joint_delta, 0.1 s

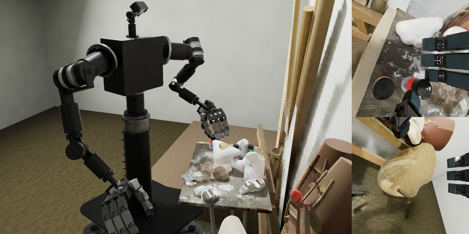R joints 105 -70 -124 -34 96 -93 -15, 524 -481 95, 62 16 -77, -16 98 8, 114, tips -112 -40 144, -161 -173 131, -137 -196 130, -110 -215 123. L joints -32 -82 -133 105 -135 -65 -47, 280 365 93, 8 13 -99, 99 -11 7, 29, tips -112 65 131, -106 109 130, -74 118 126, -52 137 120. Torso joints 55. Base. Head 28 52. Camera 1299 -1174 895, -61 71 -34, 76 65 0

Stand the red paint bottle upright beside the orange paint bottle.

Rt500500500i500500500m500500500r500500500 L500494503499501499507499t500499501i500500501m500500500r500500500 B500500500 E500500
